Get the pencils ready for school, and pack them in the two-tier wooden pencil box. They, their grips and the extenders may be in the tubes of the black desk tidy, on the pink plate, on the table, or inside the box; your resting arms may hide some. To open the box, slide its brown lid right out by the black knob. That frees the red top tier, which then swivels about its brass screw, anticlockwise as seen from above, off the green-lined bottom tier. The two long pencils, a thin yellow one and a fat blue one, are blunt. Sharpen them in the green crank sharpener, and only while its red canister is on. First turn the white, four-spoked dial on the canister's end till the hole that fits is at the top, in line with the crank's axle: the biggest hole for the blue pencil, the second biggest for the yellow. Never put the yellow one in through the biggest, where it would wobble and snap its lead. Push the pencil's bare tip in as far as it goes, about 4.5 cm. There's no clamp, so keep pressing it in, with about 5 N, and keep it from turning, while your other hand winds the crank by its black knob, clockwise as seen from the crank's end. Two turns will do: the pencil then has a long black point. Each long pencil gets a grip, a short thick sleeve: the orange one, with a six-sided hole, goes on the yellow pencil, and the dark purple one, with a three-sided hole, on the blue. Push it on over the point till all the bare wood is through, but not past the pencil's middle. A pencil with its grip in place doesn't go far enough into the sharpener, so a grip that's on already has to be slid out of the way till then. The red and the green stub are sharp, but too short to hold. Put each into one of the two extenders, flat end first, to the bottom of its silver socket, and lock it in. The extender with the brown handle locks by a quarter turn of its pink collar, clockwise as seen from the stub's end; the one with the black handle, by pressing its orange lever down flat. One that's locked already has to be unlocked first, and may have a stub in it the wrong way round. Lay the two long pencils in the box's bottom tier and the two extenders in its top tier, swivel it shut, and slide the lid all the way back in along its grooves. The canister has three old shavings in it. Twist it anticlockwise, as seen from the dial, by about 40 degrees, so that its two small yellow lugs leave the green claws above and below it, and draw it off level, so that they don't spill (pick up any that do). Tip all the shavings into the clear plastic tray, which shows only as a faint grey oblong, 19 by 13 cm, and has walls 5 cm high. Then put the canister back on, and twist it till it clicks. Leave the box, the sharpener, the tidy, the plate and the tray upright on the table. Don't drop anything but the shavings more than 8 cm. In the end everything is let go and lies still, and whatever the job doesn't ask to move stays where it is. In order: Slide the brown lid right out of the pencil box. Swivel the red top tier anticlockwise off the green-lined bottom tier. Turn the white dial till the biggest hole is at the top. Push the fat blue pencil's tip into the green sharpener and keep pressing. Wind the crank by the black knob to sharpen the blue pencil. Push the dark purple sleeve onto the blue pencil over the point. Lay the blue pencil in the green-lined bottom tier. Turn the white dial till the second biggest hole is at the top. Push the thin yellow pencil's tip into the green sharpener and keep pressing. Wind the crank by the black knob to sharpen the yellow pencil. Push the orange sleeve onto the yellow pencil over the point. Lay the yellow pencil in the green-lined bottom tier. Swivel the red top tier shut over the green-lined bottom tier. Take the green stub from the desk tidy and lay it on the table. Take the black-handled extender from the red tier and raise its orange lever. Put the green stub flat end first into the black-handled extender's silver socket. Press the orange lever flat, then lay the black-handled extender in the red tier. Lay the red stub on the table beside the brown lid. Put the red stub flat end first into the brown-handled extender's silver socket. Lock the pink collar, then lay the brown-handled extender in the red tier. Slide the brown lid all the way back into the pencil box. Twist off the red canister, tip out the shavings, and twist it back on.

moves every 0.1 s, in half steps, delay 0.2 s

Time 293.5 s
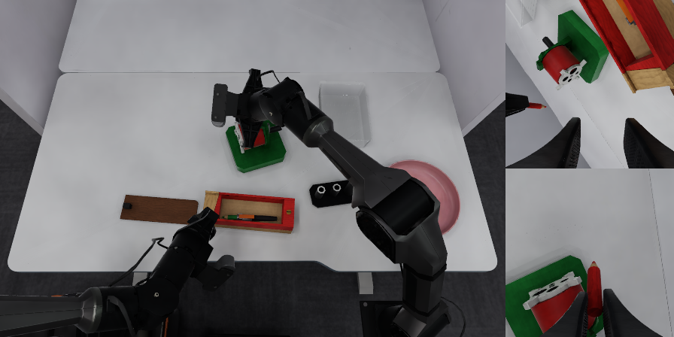C565 R488670365462581546513456589010 L475675305523559577442572462030

R440454541512516535500
R434452543514518539500
R448456537512514531500
R446454537512514533500
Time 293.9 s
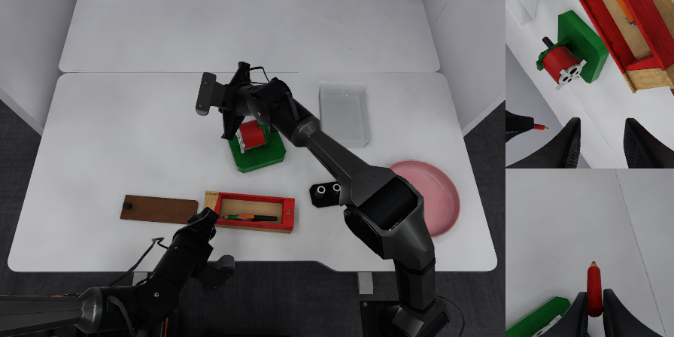C565 R478667371454571553528455585010 L475675305523559577442572462030

R442452539512516537500
R434448543514518545500
R432448543516518549500
R434450539516516549500
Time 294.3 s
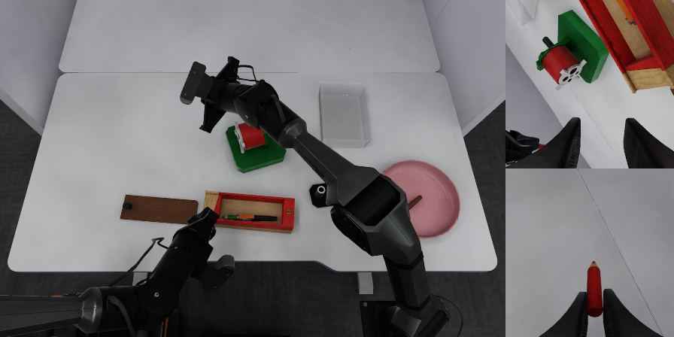C565 R468664375446560560544459580010 L475675305523559577442572462030

R436452535516514549500
R435458527514510549500
R435464519514506551500
R432482503512496549500
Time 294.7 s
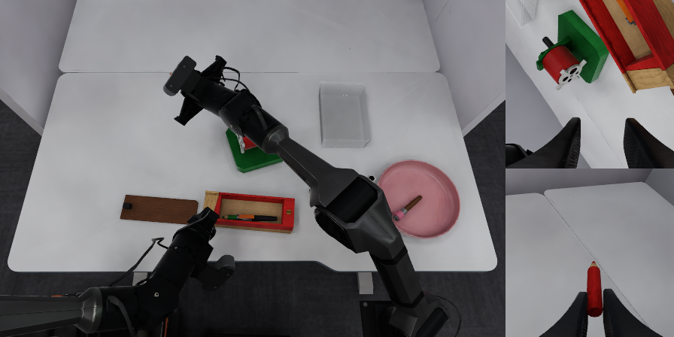C565 R456661380439542568560468574010 L475675305523559577442572462030

R430498491510488546500
R450494492510488532500
R459512482505484524500
R463524474503480518500
